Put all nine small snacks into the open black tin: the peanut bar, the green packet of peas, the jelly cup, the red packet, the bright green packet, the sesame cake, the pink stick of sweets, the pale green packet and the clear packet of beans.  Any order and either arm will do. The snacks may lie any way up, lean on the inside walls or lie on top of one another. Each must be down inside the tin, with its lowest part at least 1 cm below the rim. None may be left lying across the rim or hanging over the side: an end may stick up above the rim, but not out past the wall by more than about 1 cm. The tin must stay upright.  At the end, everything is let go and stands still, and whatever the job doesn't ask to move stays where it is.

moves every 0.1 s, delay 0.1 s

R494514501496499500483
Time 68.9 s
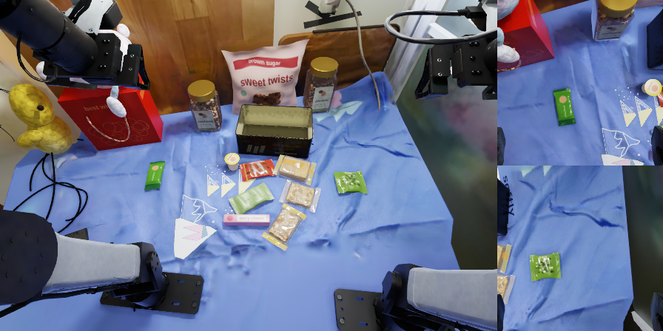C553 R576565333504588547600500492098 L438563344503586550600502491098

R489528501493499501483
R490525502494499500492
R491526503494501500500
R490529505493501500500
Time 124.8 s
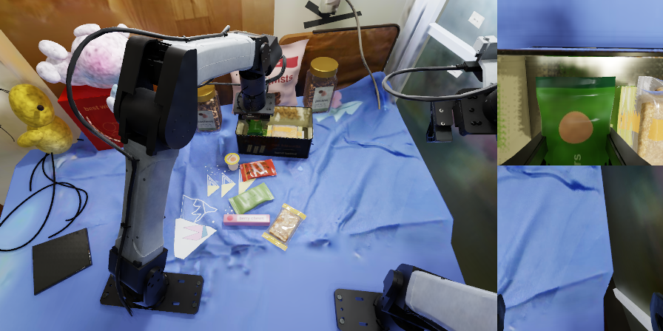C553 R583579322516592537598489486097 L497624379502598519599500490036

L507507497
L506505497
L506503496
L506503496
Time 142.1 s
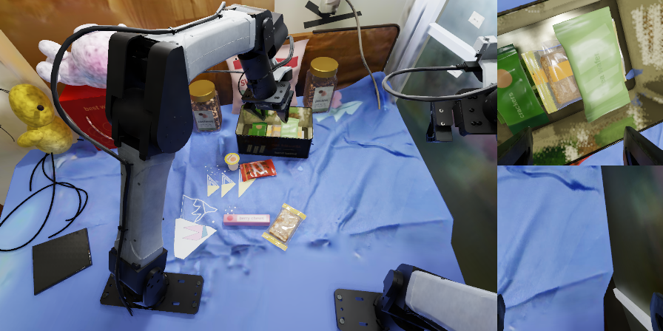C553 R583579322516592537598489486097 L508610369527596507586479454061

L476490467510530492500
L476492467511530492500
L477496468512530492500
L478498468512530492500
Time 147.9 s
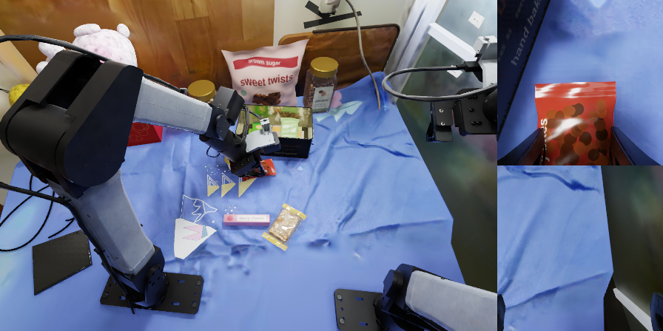C553 R583579322516592537598489486097 L500633348555583510518500402043

L497509500499499503460
L498485501501500502490
L500460502503500500490
L500440499504503500490
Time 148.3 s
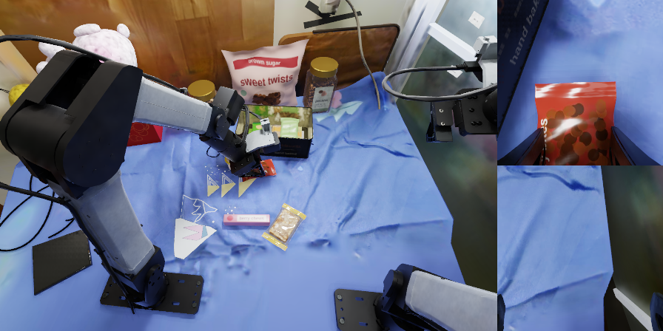C553 R583579322516592537598489486097 L499633347554584508518497402043

L503426503508506498490
L502429514507508499490
L500440522504509500490
L503449540505511499490
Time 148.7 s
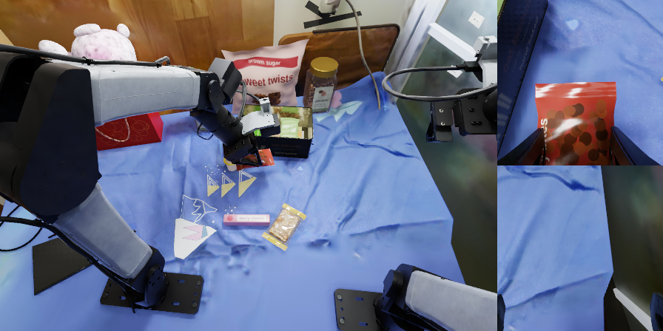C553 R583579322516592537598489486097 L498614344552586503515494401043

L505458554506512498490
L505473557506512497490
L505484554506511497490
L504490549505510497490
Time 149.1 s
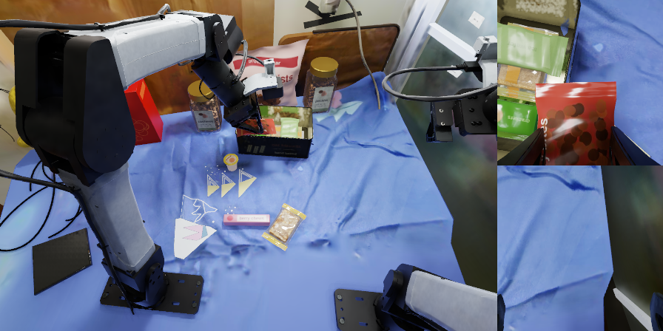C553 R583579322516592537598489486097 L500602359551586499505495400043

L504503545505510497490
L503513542505510497490
L501520536504509498490
L499526525502508498490
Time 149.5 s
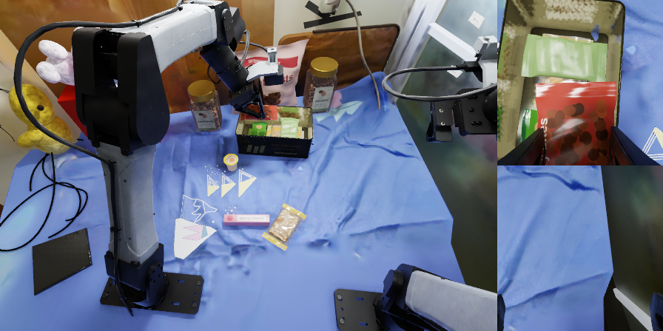C553 R583579322516592537598489486097 L502605372552585496497497400043

L498526515502507498490
L498523510502506498490
L497521506501505498490
L496523502499504498490
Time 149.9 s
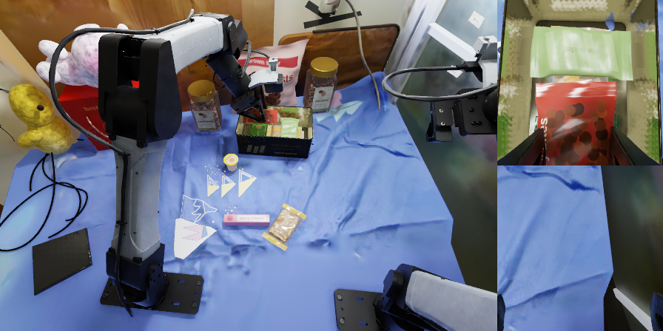C553 R583579322516592537598489486097 L503612377552585495491500400043

L495521501498502499490
L495518502
L495515503
L495516503
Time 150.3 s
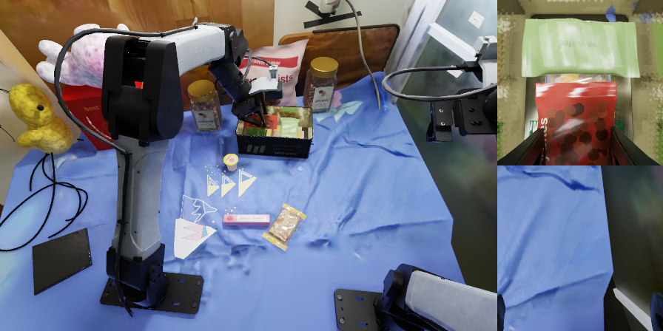C553 R583579322516592537598489486097 L503617377552585494489500401043

L495517502498501499490
L495517502
L495517502
L495513502
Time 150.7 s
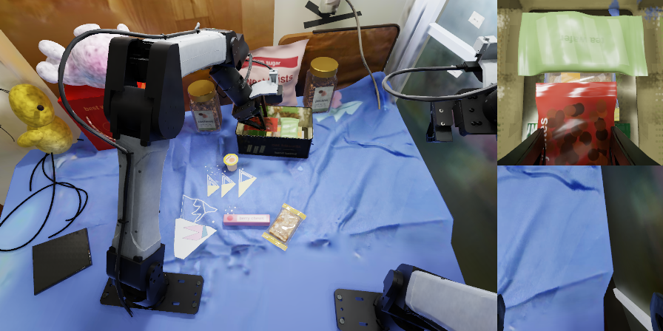C553 R583579322516592537598489486097 L503619377553585493488500401043

L495510502
L495508502
L495507502
L495507502
L495507502
L495507502
L495507502
L495507502
L495507502
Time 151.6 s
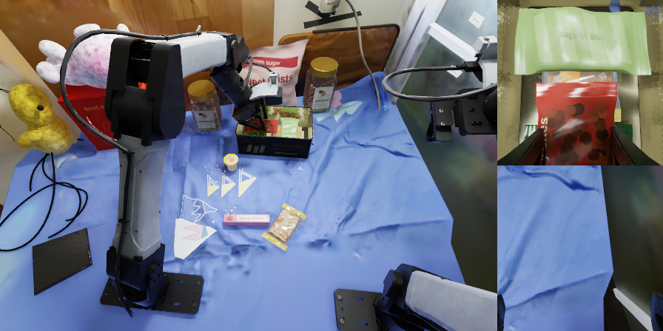C553 R583579322516592537598489486097 L503621377553585493488499401043

L496506502
L497504501
L498504500
L498504500
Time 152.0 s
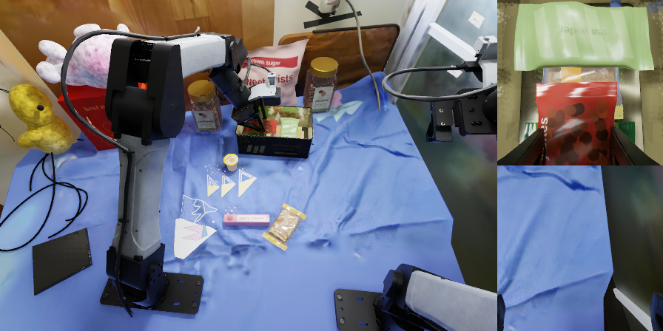C553 R583579322516592537598489486097 L503622378553584493488499401043

L498504500
L498504500
L498504500
L498504500
L498504500
L498503500
L498503500
L499503500
L499503500
L498503500
L499503500
L499503500
L499503500499500500518
L498503500499500500518
L499503500499500500515
L498503500
